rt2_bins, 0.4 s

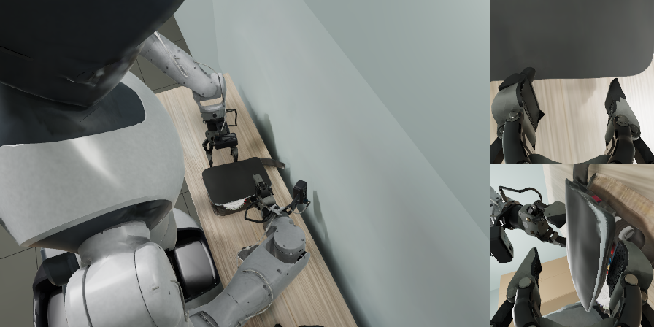R 317 25 68, 6 93 -37, -3 -37 -93, 75. L 253 159 32, -10 -70 -71, -99 14 0, 69. Camera 124 -352 982, 18 44 -88, 93 -38 0

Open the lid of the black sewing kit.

0 129 142 155 125 128 127 97 129 139 135 128 128 128 109
